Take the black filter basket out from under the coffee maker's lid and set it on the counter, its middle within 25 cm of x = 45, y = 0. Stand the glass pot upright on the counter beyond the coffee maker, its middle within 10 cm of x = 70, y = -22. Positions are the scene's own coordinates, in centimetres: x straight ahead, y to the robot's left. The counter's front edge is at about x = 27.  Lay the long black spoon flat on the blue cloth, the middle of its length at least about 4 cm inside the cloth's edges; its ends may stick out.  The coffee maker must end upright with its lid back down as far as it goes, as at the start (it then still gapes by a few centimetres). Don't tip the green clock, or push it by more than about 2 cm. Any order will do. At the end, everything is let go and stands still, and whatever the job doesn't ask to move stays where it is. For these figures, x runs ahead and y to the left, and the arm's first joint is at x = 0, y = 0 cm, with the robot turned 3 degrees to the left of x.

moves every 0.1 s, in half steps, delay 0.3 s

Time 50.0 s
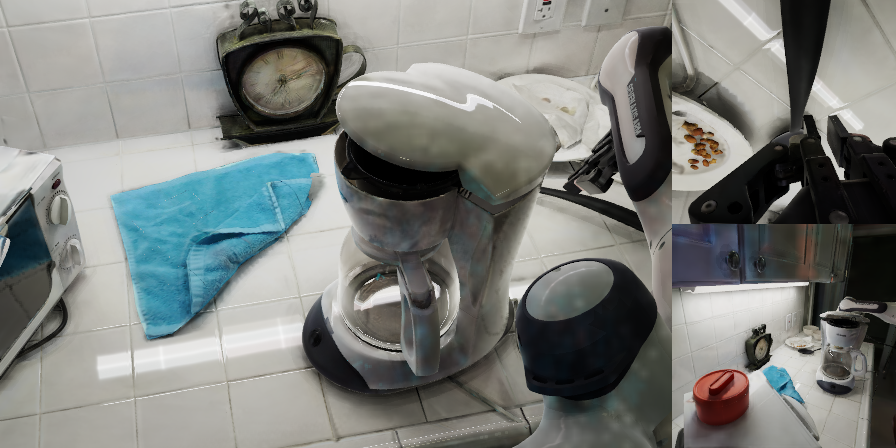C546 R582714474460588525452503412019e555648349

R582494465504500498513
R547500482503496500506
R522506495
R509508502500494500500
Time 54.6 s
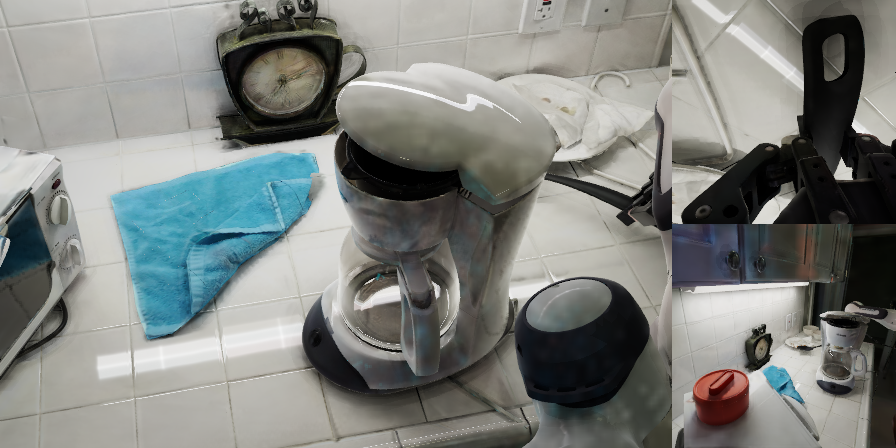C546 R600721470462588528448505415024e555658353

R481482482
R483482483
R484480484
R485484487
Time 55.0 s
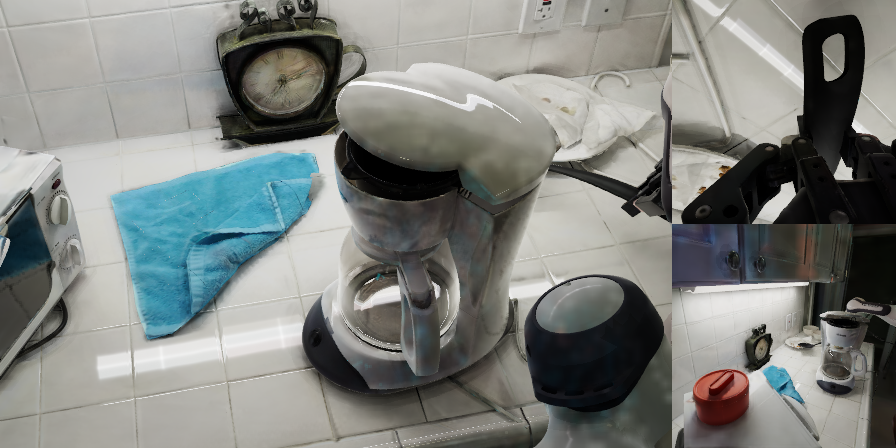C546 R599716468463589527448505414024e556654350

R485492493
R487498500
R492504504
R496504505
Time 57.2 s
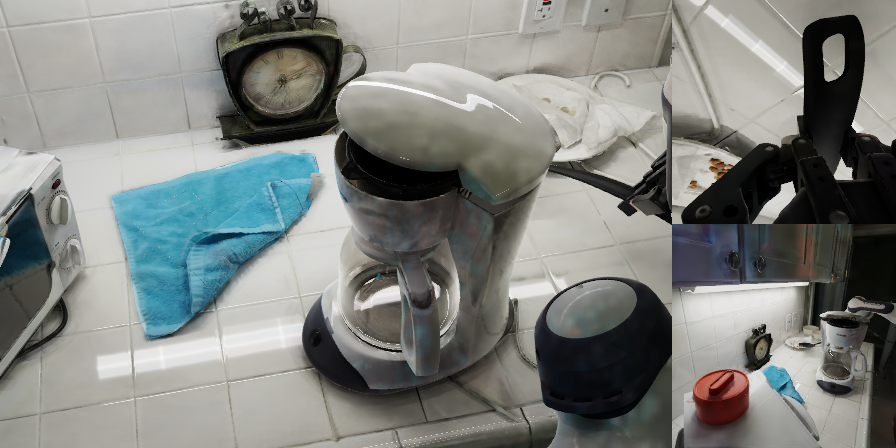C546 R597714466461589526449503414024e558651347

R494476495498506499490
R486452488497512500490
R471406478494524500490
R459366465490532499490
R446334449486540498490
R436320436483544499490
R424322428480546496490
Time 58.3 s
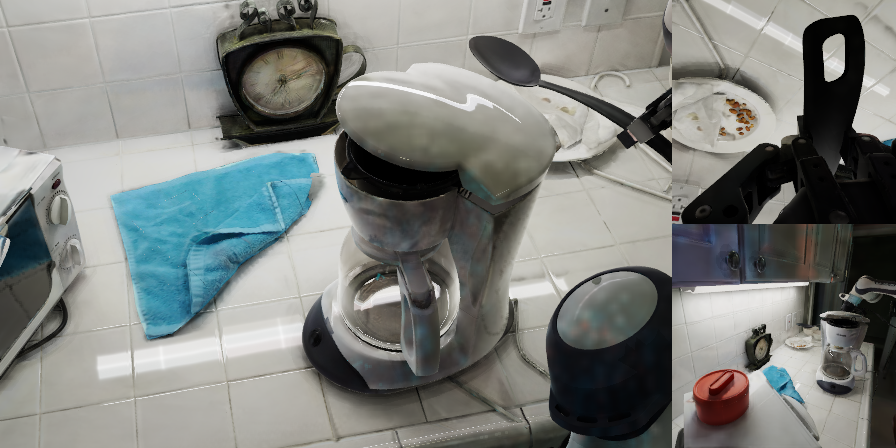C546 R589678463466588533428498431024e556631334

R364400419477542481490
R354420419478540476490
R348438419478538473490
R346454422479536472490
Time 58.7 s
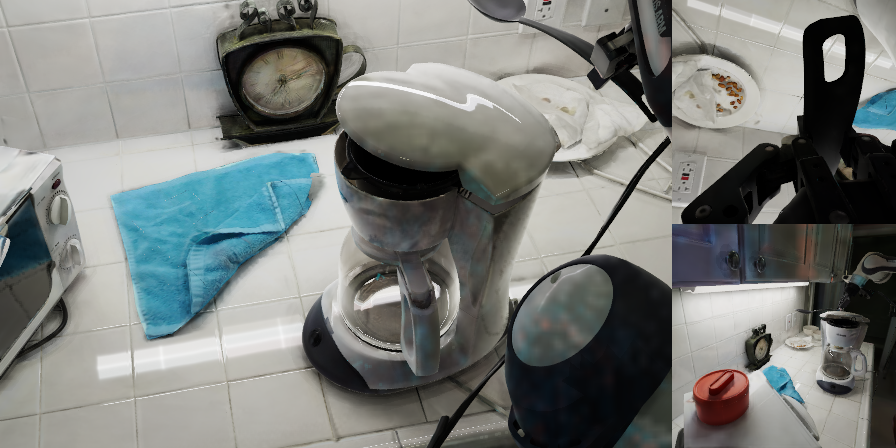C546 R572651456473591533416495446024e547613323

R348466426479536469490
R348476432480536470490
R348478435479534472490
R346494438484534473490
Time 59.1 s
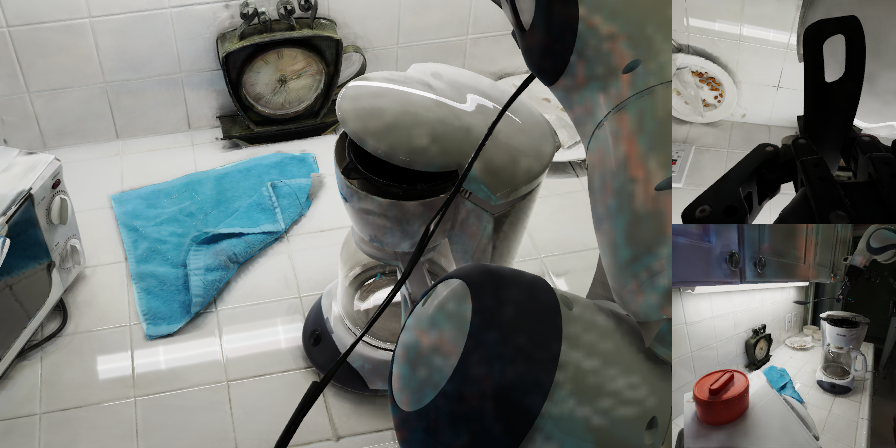C546 R546633447486594531409500459024e531598312

R345506442489534473490
R348542450497534476490
R350572457501534477490
R359610465507532482490
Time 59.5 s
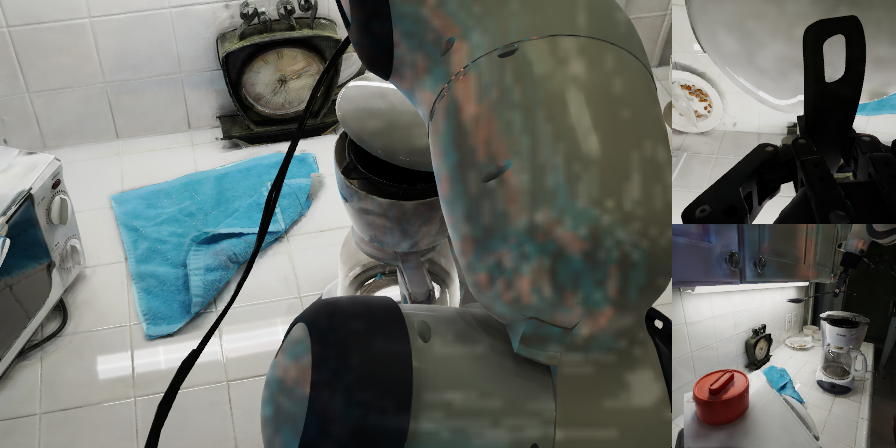C546 R518624439499597526404507471024e517592306

R367632474513528485490
R381652480517524489490
R393664481516522493490
R410674482517518499490
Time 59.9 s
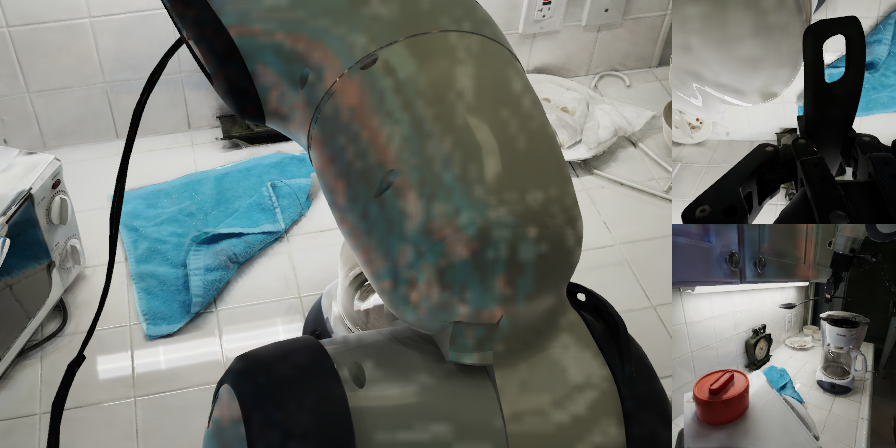C546 R491630435510596526402515485024e512590303

R425680484516516500490
R438688487516514503490
R444692489515514504490
R444694489513512506490
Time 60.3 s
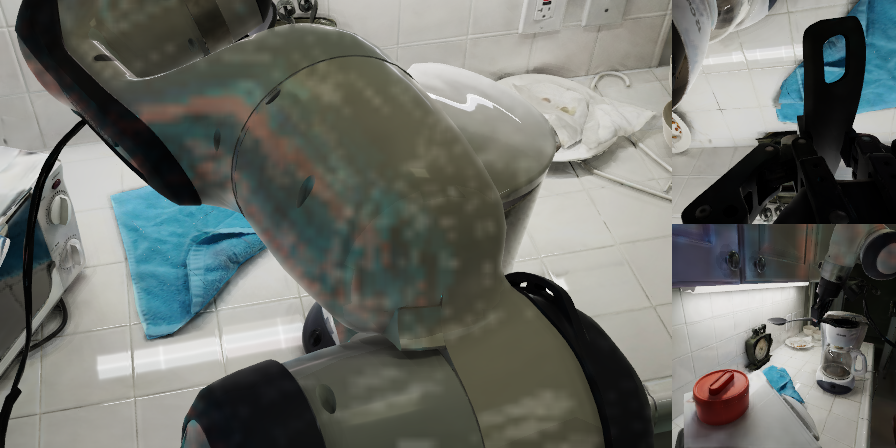C546 R471650434513594532401515495024e509589303

R444696489513512506490
R441696489512510505490
R441696489510510506490
R451682493509508505490
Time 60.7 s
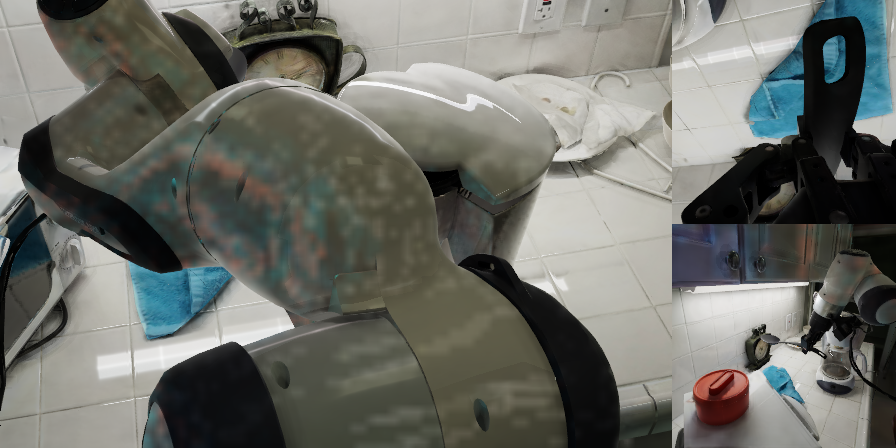C546 R459674435509592539400510501024e504588306

R463666497507508504490
R487642510503506503490
R502624520
R513604519
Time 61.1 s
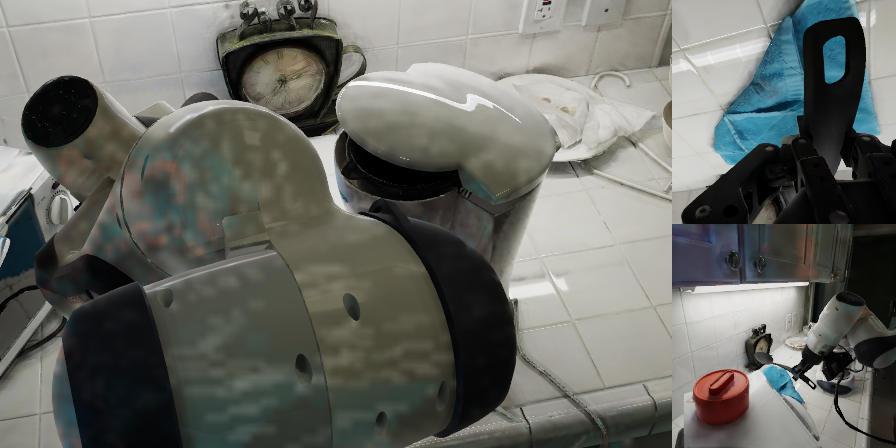C546 R447698436506589545400505505024e493588315

R516590516
R515582504
R514576496
R515570489
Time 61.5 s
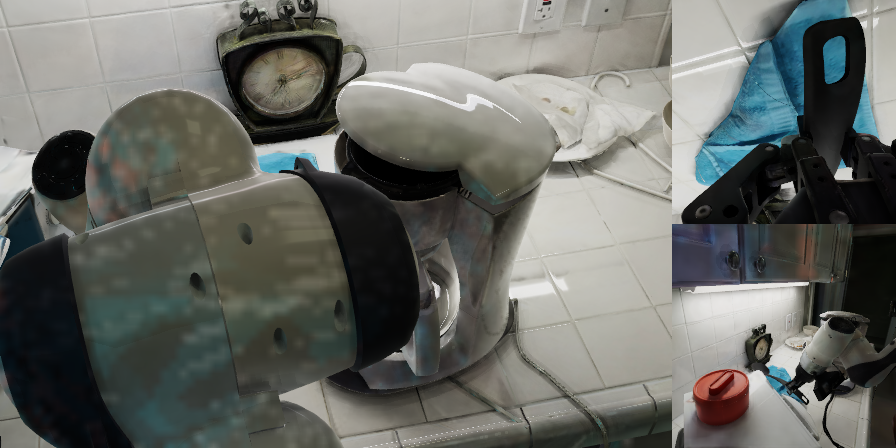C546 R445713439505588546400502507024e483590325

R517564486
R519552484
R519542484
R517534483497502497540
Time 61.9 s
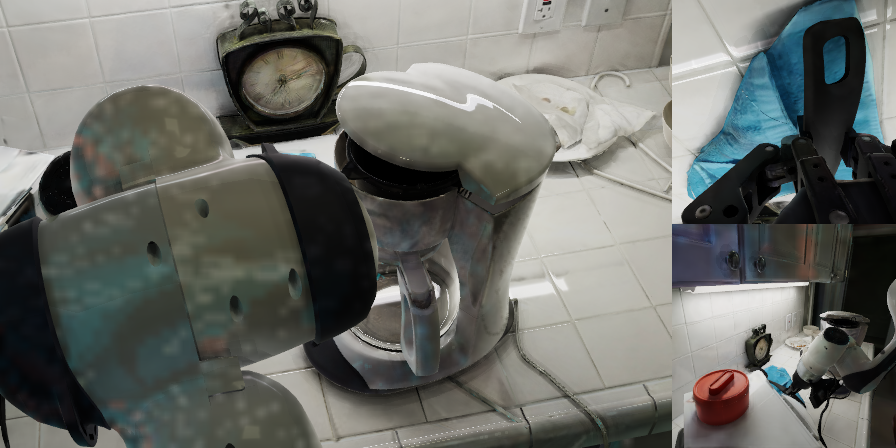C546 R445720441506588547400503507024e478593330

R515530482497502497540
R517528480497502497540
R518530479496502499534
R517528480496502499524
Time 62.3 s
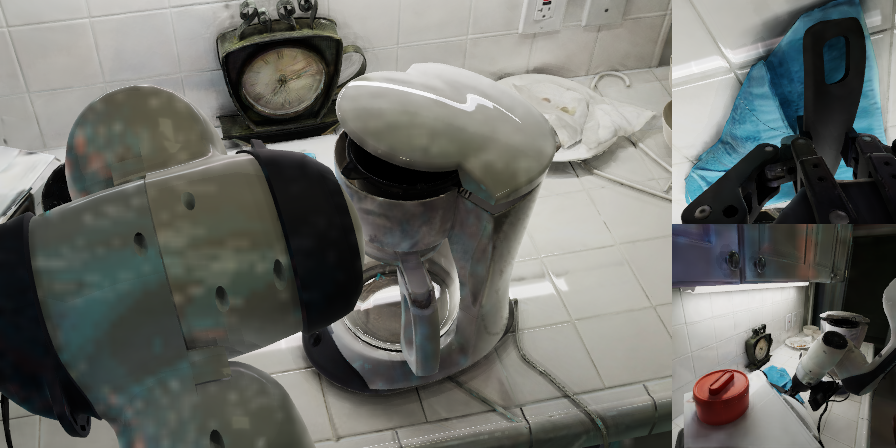C546 R445722442506588547400503507029e477594332

R513522482497500500514
R506512487
R501504490
R498498496
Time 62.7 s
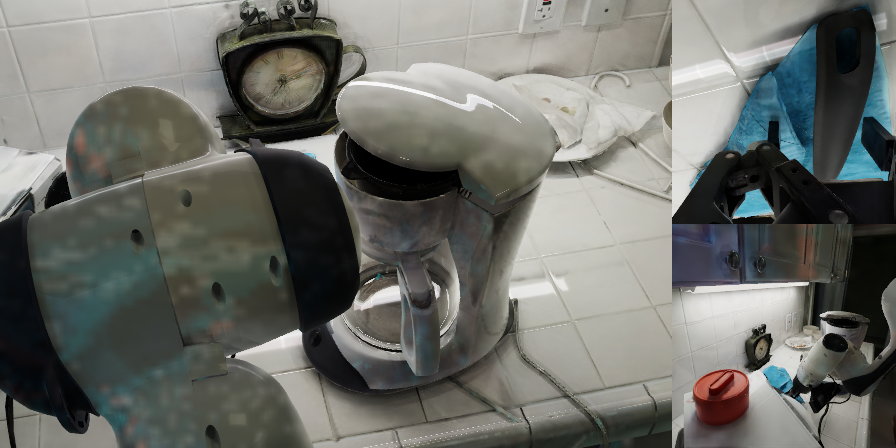C546 R446724440508588546400504508066e476594333

R498496499
R498494499
R498496499
R498496499
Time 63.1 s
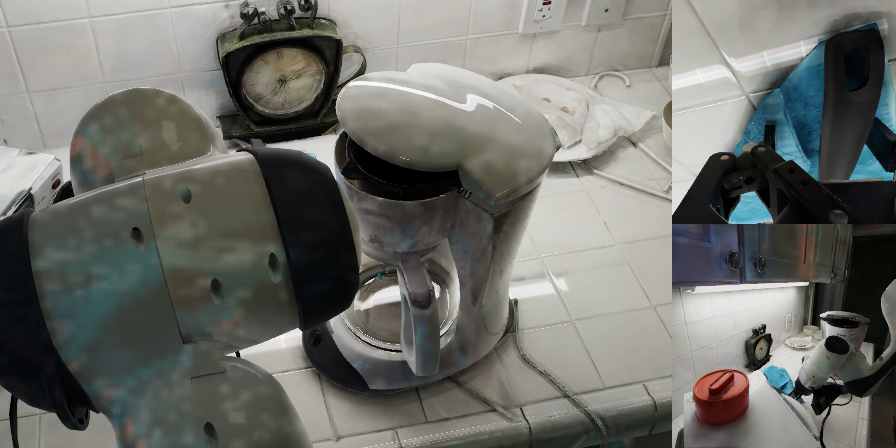C546 R447726439507589546400504508068e476594334

R498496499
R500496500
R500496500
R500496500
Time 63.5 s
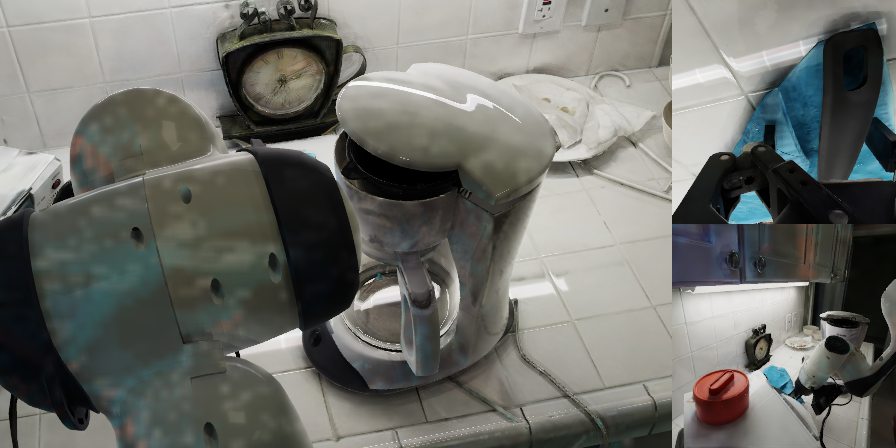C546 R447726439507589546400504508068e476594333

hold
hold
hold
hold
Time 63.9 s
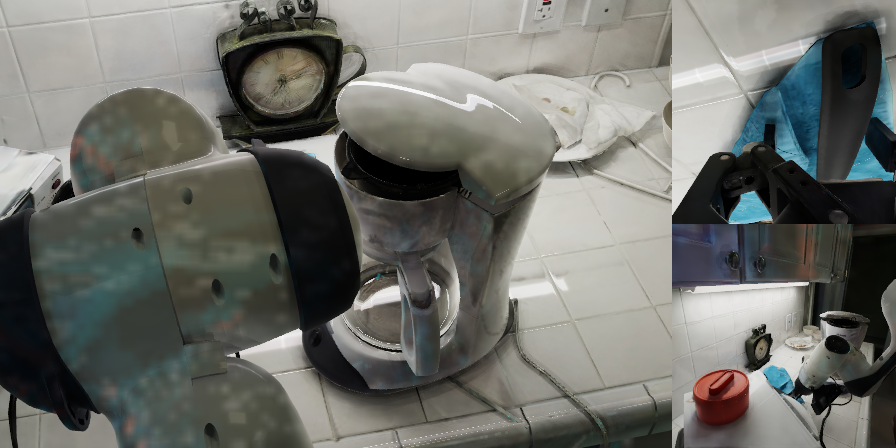C546 R447726439507589546400504508069e476594333

hold
hold
hold
hold
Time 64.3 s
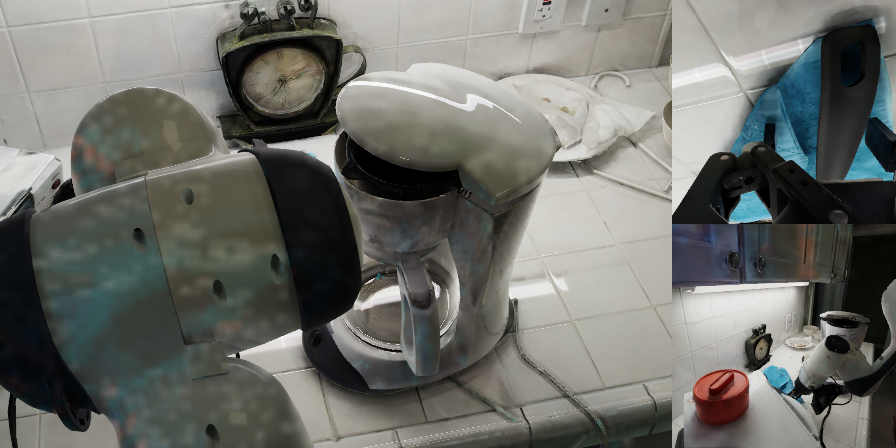C546 R447725439507588546400503508068e476594333

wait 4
R499476486
R496450473
R511428449500502497500
R524412428
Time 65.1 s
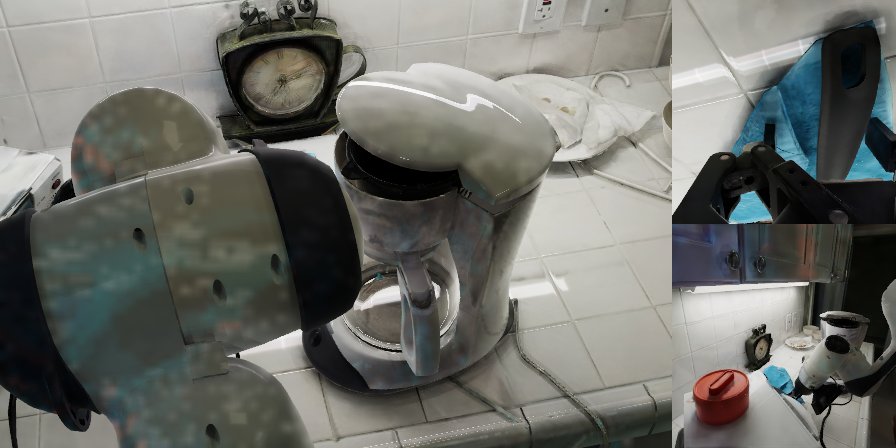C546 R447725439507589546400504508068e477594332

R556410396500502497500
R581412372501504496500
R603410356501504493500
R615408351504504493500
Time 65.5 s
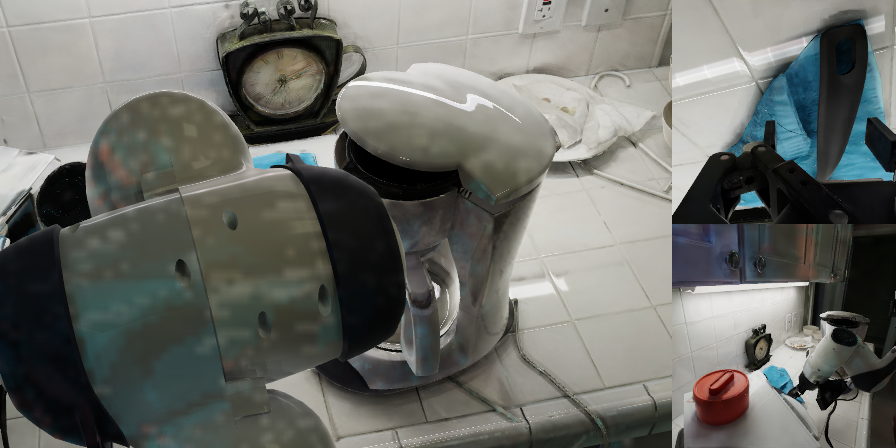C546 R448717434509588546401505510068e484590324

R626394366506504487500
R635386383508504481500
R644374422510504472500
R645370455510504467500
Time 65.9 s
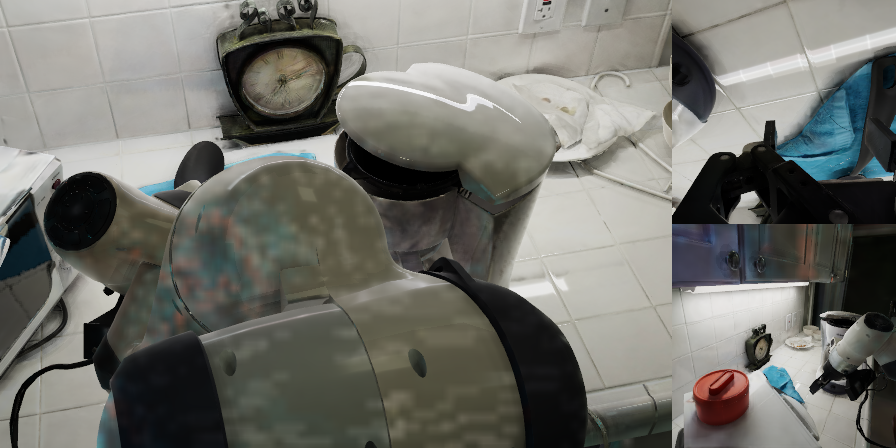C546 R463704417516587546401510514068e503589301

R645386473508500472494
R640404482504494483494
R639436471499484504500
R641460460495476525500
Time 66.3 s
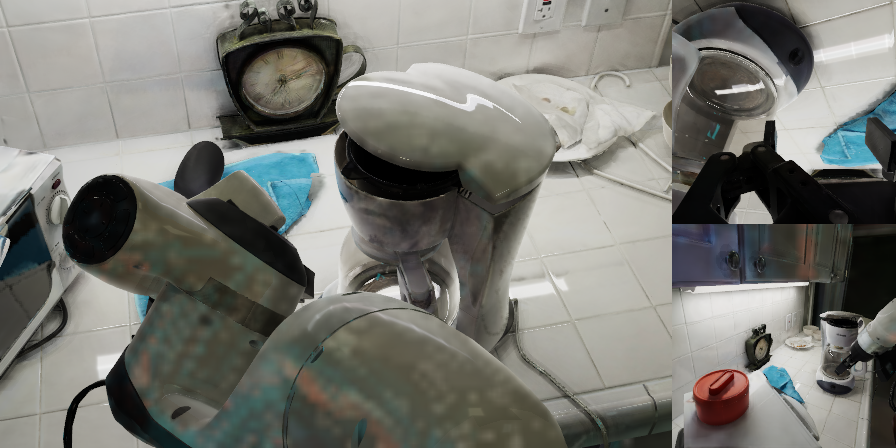C546 R485686406530582549405524518067e519598274

R630480448492470540500e588662380
R614492439490466552500e586674395
R574500447493468549500
R548498459494472542500
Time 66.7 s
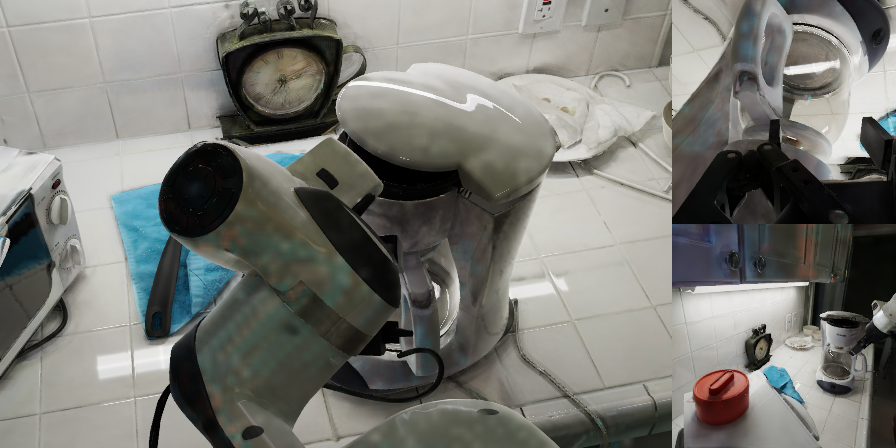C546 R508675402529582549404525515062e525611257

R520496480498480527500
R505498494497486516500
R497500503497492510500
R498502506496494507500
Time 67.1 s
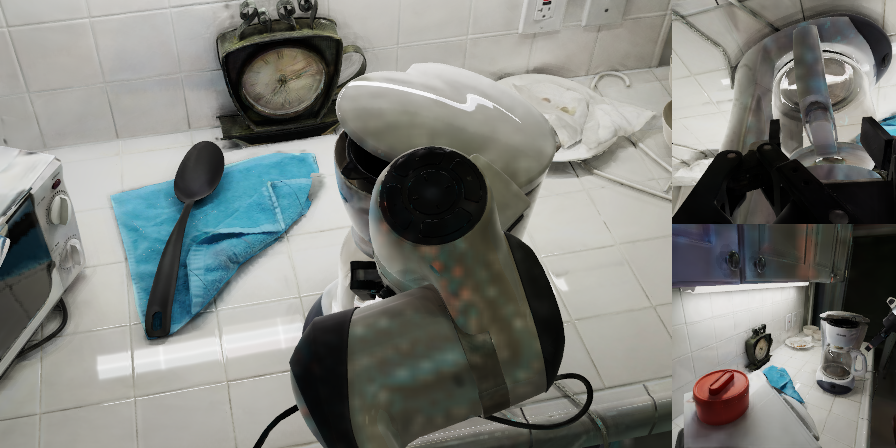C546 R523675394506587548400506502062e534631245

R496504507495496506500
R499504507495496506500
R501502508496498505500
R502502510
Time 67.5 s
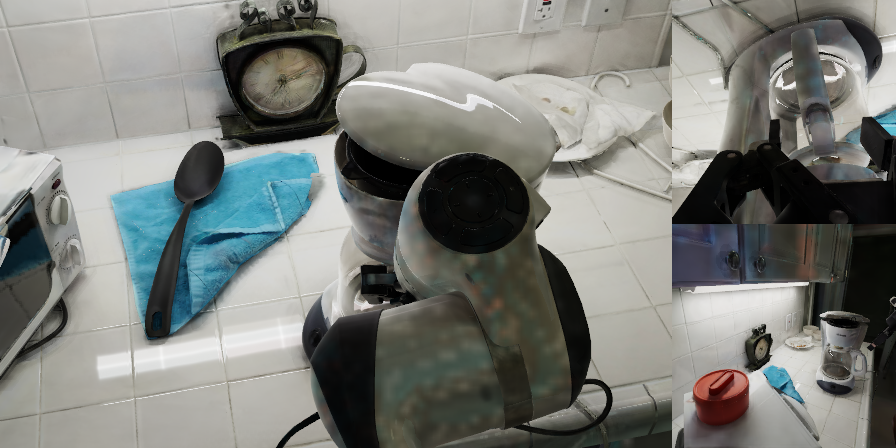C546 R523674393502587549400502499062e535635243

R501502508
R500502506
hold
hold
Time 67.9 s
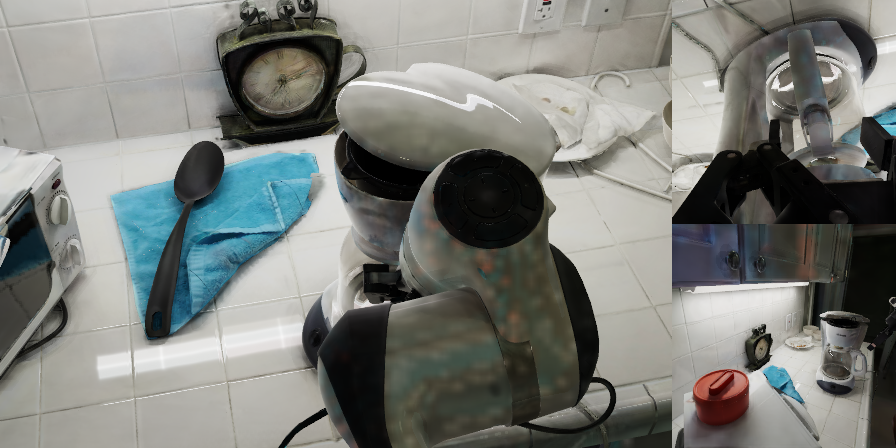C546 R523675393499588548400500498062e536635243

hold
hold
hold
hold
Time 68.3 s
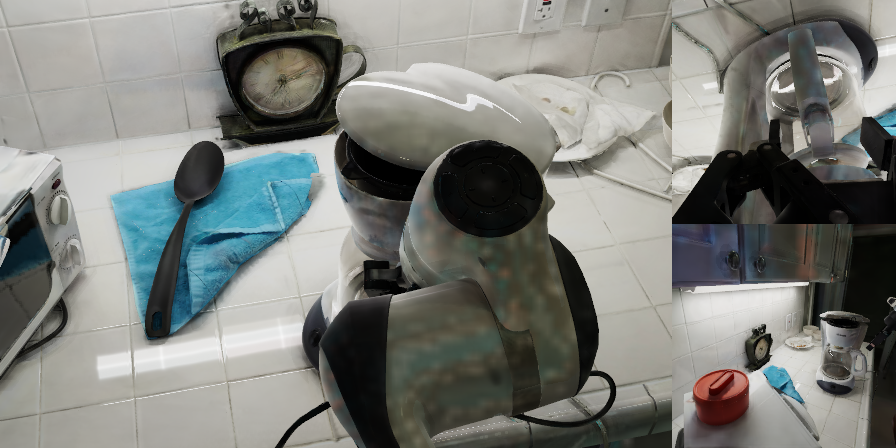C546 R523675394499588547400500498062e536634245

R498520512503500500485
R498542521504498501485
R496566536506498500487
R495584546
R494574542
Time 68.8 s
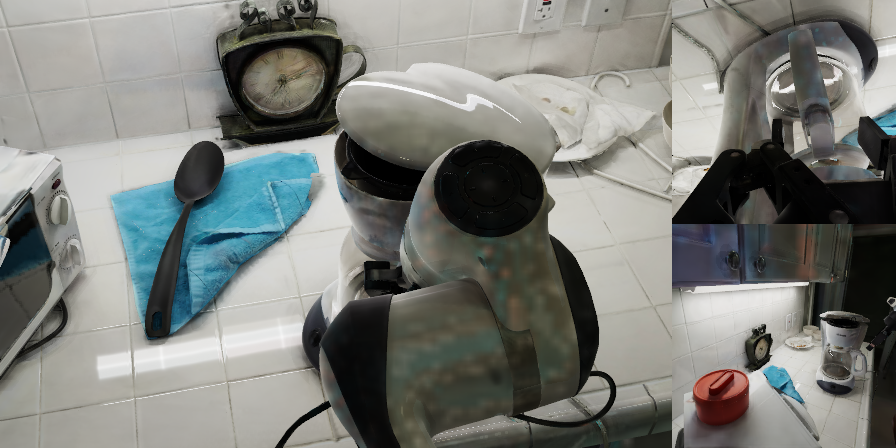C546 R523676394498588547400499498054e536633245

R492560538
R494544532
R495534527
R492522519
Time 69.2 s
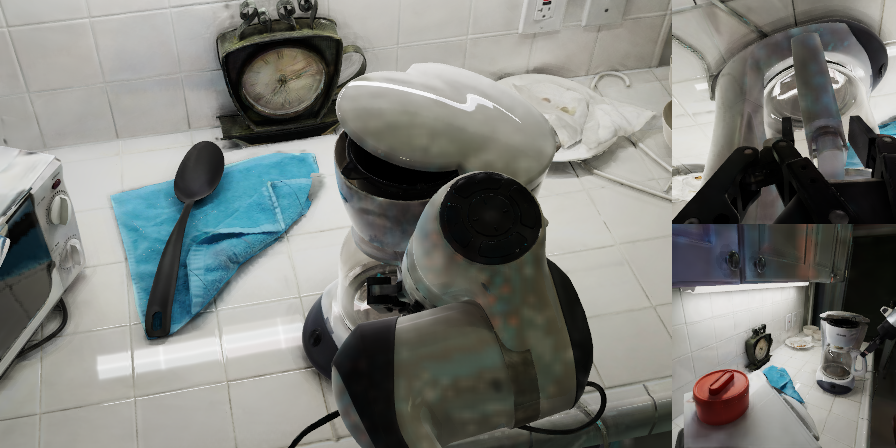C546 R523686399497588548400499496046e538630249

R488512514
R484506510504504498490e511502509
R481502507504504498490e513508506
R476502506504504498485
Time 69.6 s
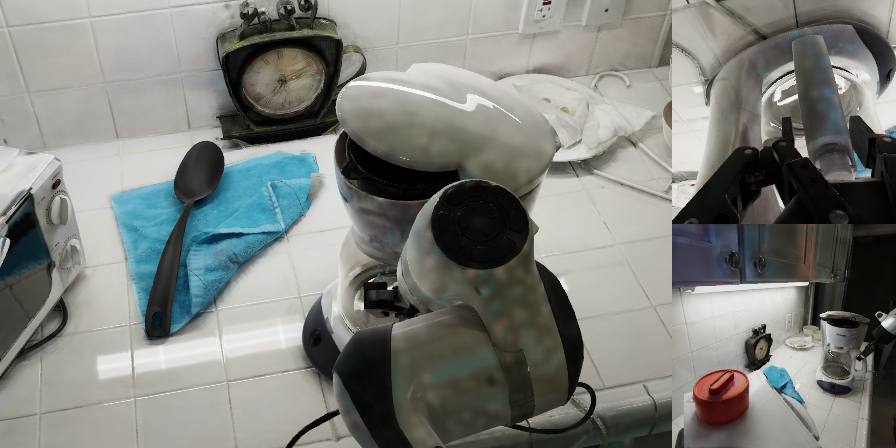C546 R523691401497588547400499495046e539626253

R475502502503502500492
R477502502503502500467
R484500500504504498470
R484500500504504498470
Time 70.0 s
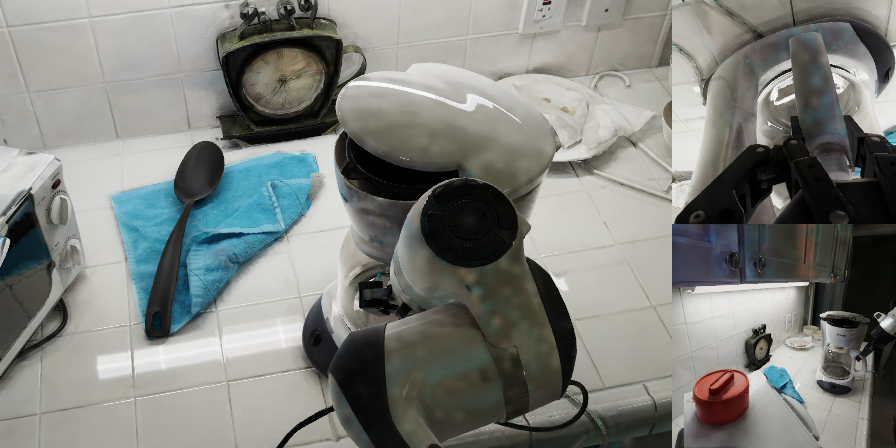C546 R521691402498588547400500496032e539625254

R484500500504504498470
R483496499
R479490498
R458490491
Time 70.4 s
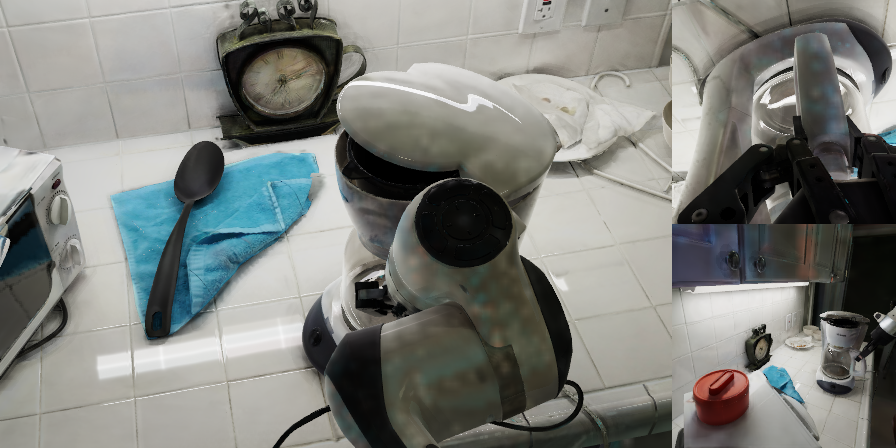C546 R520691402498588547400500496030e540625254

R439490485e509524489
R422490478e509524486
R410490476
R405490480505510504490
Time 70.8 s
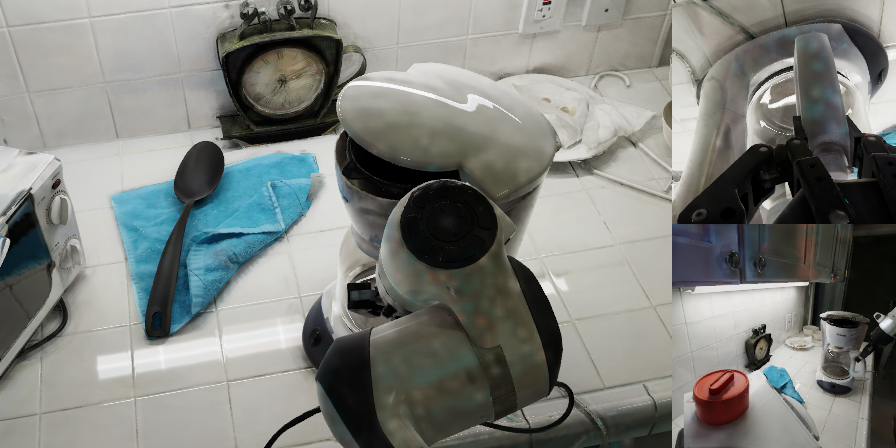C546 R518691402499588547400501496030e539625254

R402488483505516504490
R401488490505522504490
R403488497503528503490
R408488504503530503490
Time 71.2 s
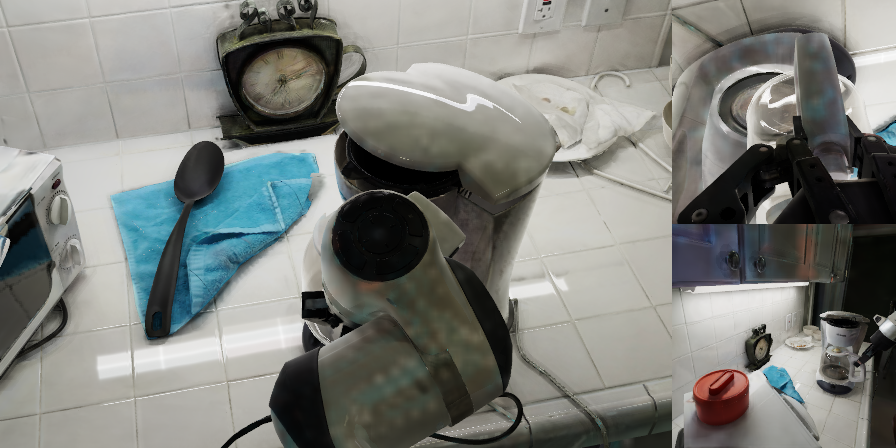C546 R506691399501588547400502498030e539624255

R411486509503532500490
R422488512503530500490
R429486516503528500490
R455484519503520500490e482450553
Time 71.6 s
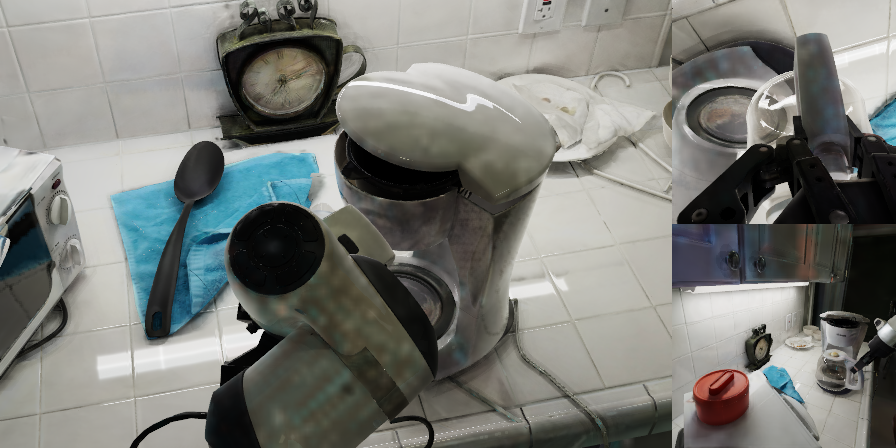C546 R492691397505588547401500511030e539619259

R475484518503514500490e490468536
R490482518502508501490
R497482513502506501490
R501482511
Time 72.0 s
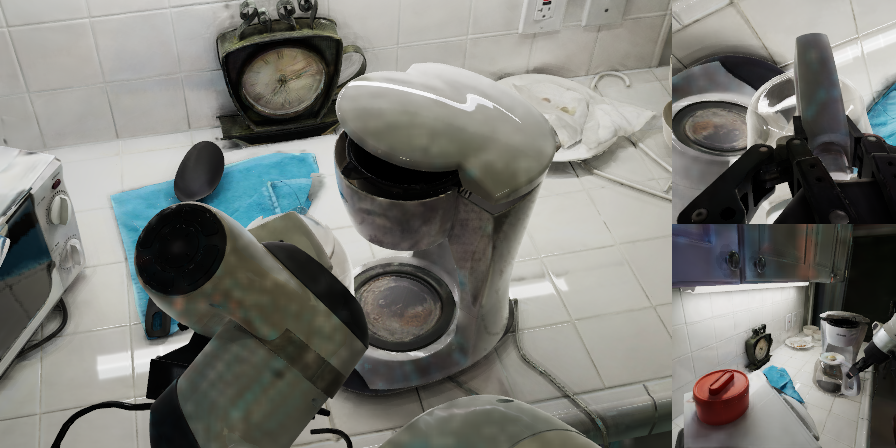C546 R482692397511588546402501522030e536611267

R501482508
R501484508
R499488504
R499492502
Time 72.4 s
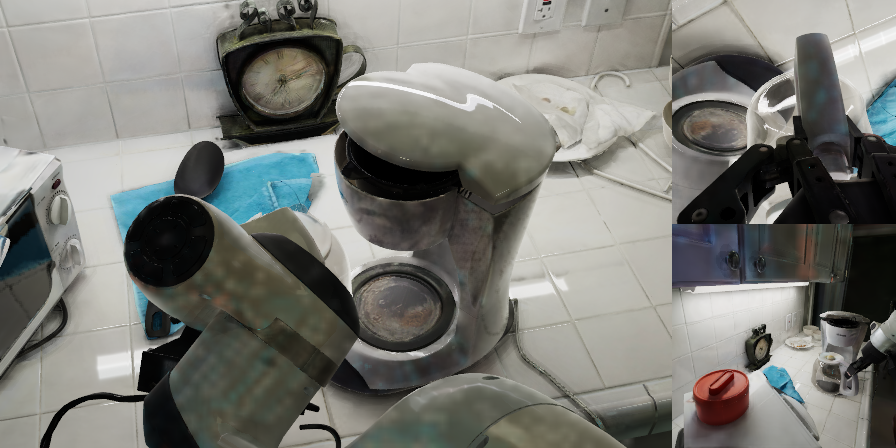C546 R481692398512588546403501524030e535609269

R498496499
hold
hold
hold
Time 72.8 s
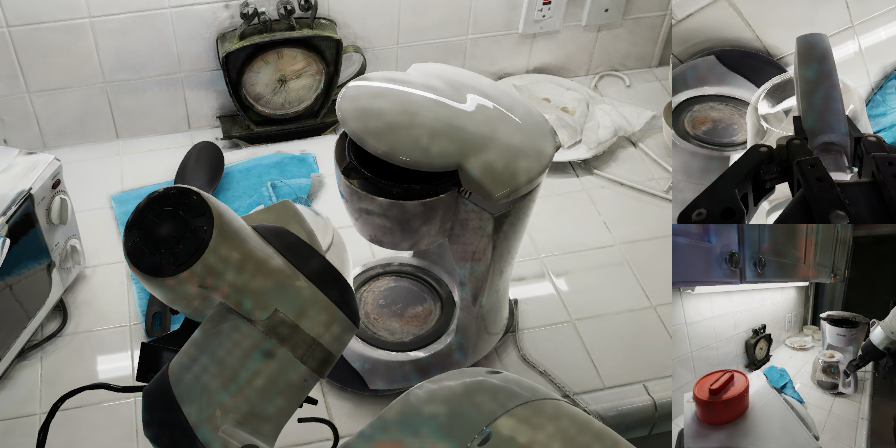C546 R481690399512588546403500525030e535609270

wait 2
R499496520502504501490
R496492541502510501490
R493486580500518500490
R488484613500524500490
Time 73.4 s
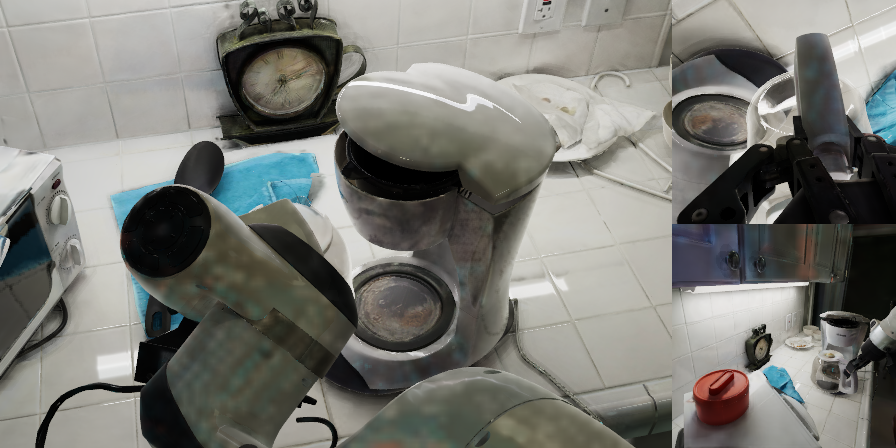C546 R481690399512588547403500525030e535608270

R487488649498532499490
R489496674497538497490
R508516690498542496490
R525532697498544493490
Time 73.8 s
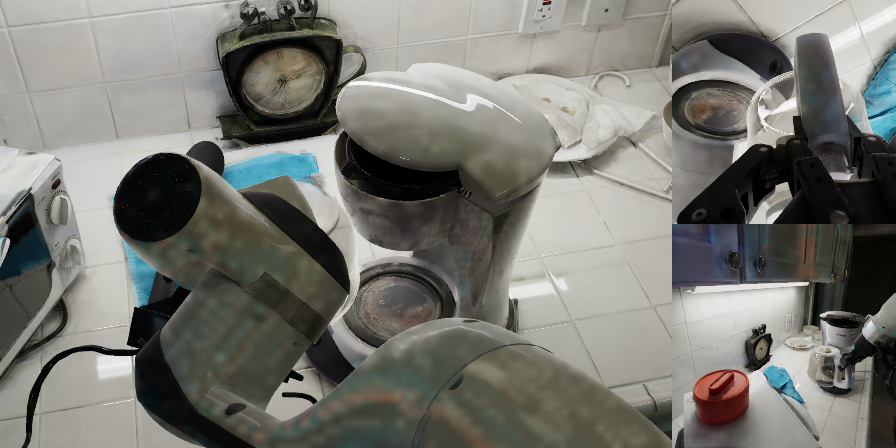C546 R481686407515587546406498534030e531603278

R546550693498544493490
R564560688501544493490
R573560668502542491490
R577556651502540491490
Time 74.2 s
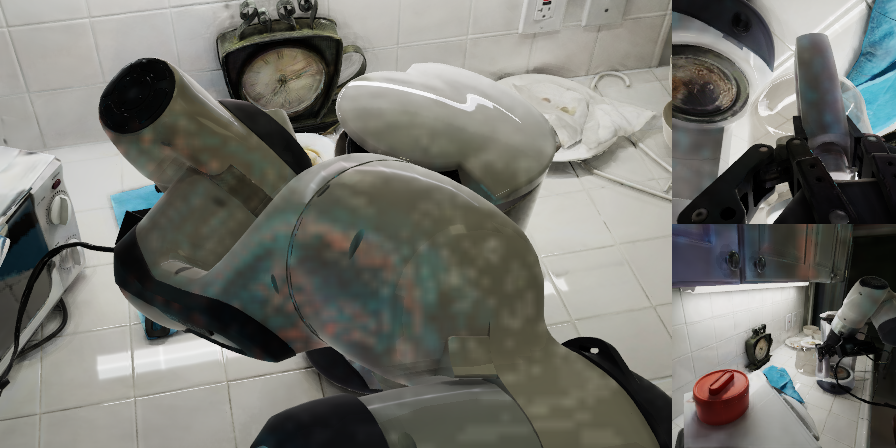C546 R481686429523588541415498552030e514591300

R568546620502534491490
R561536598504526493490
R553534571504516493490
R548536548504510493490
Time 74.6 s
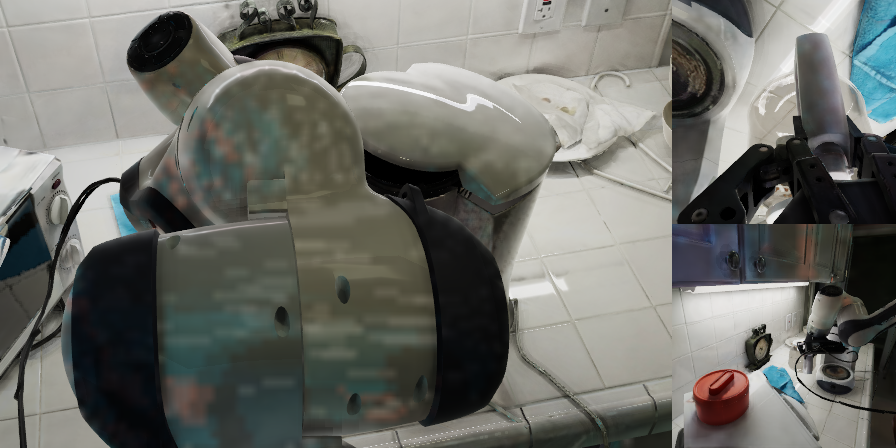C546 R488694449531589533428499569030e493589321

R545534530504506495490
R540532521
R538528517
R538526514
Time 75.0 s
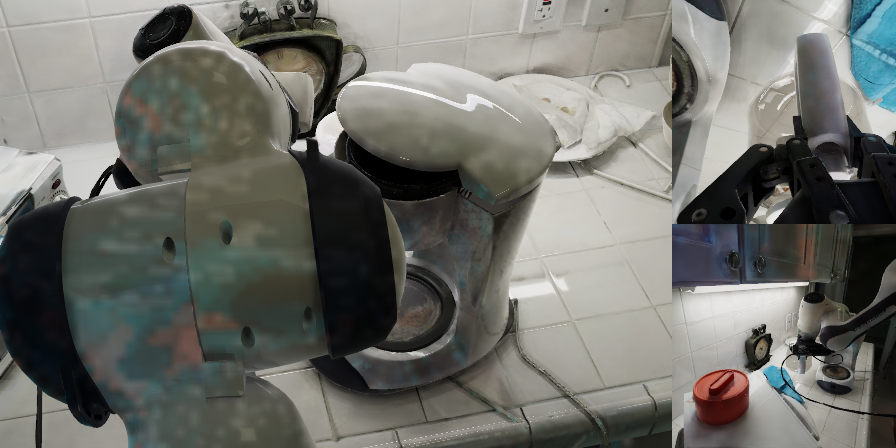C546 R490699458536588531434501575030e481592331

R537520513
R536516510
R535510508503502500526
R535506508503502500526
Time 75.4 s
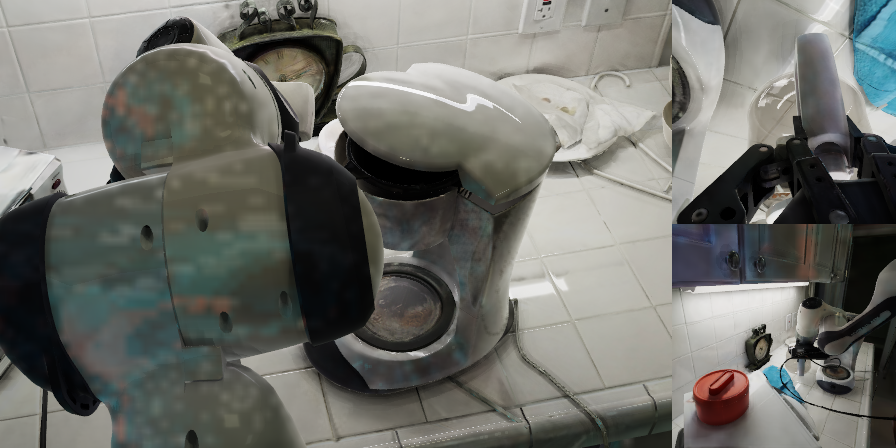C546 R490703459537588531435501576030e479594334

R536504507503502500526
R536508504501502498518
R533512499500502500507
R521512497
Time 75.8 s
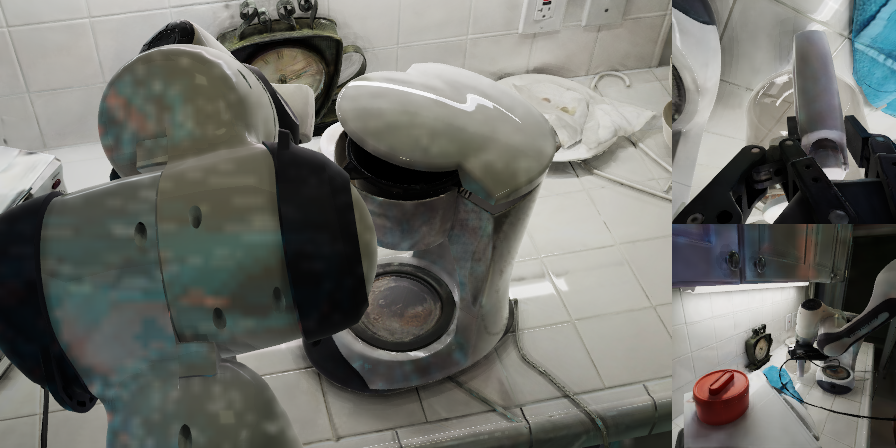C546 R491704460537588531435500576043e478594334

R510512495
R500510494
R497506495
R497502497
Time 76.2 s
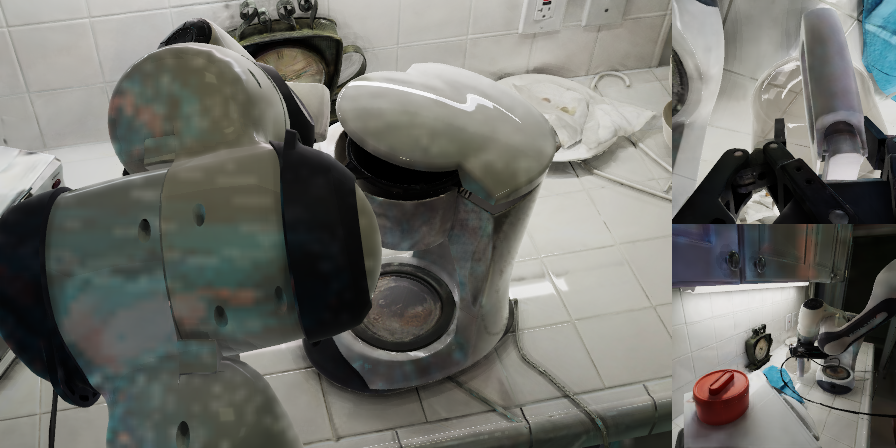C546 R495704461537587532436499577056e479594335

hold
R498498499
R498498499
hold
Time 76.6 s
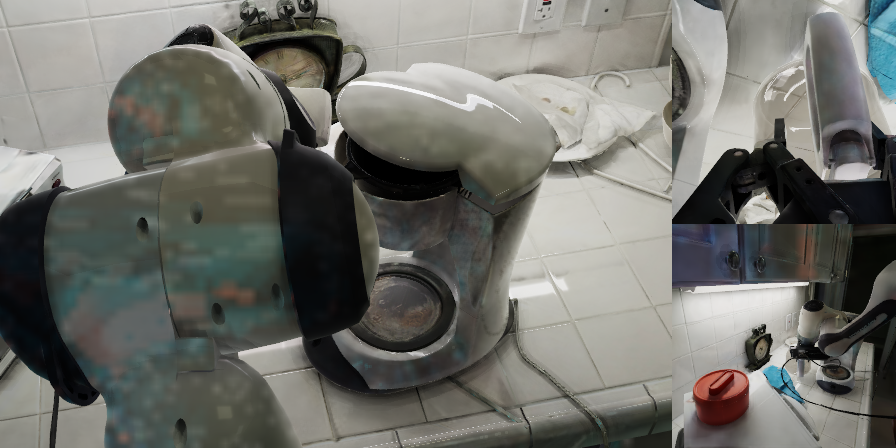C546 R495705460537587531436500577056e478594335

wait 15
R474498484
R451494469
R414490443
R393484423500502497500
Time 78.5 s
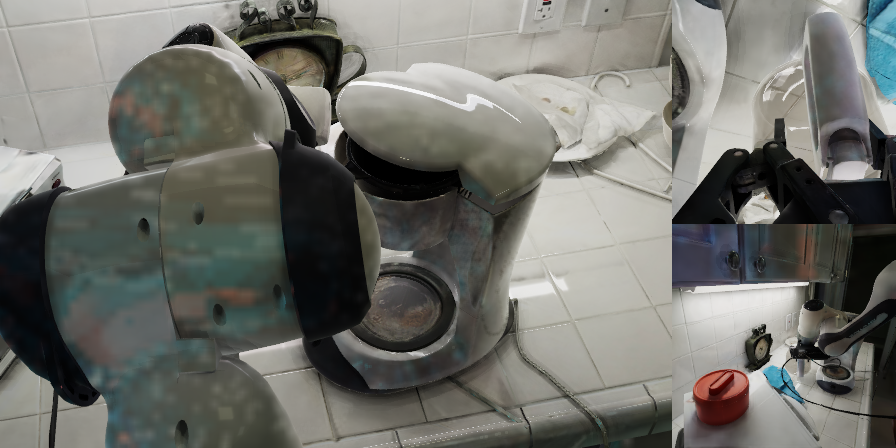C546 R495705460537588532435500576056e479594335

R401472416499498492500
R419460416499494486500
R467436425496482473500
R503416432495472462500
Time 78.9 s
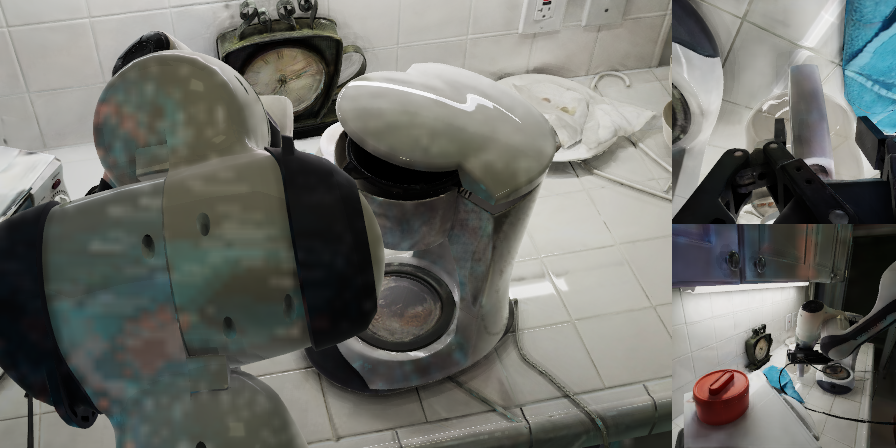C546 R482704454536588531433501574056e480592331

R532392431491458448500
R546374427489446438500
R549362423484438432500
R550356422484432429500
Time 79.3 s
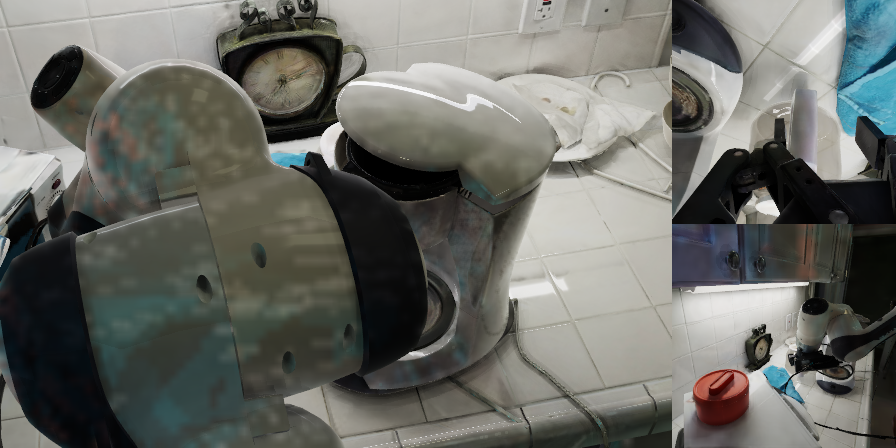C546 R474697443544584532426514566056e486590322

R551354420482430428500
R553354422484430429500
R561356418485432427500
R570356417487434426500
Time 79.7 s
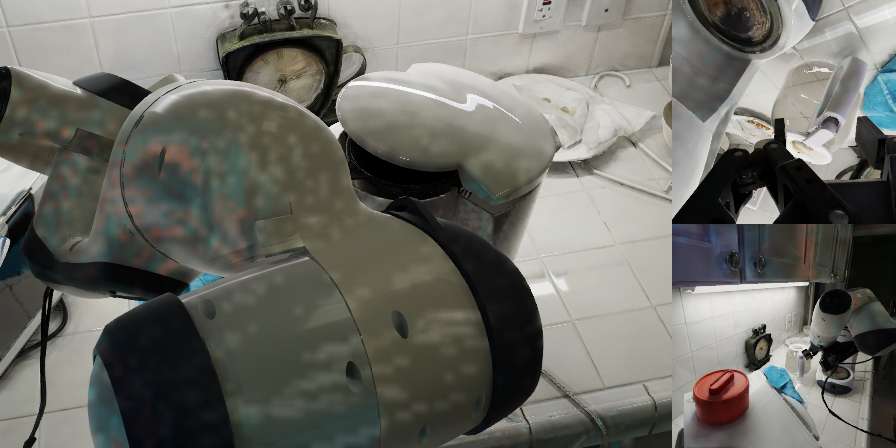C546 R479678432559570541420546538056e501588311

R585358415486438423500e642578347
R598360412488440422500e643606330
R601374418491446427495
R598386421494452432495
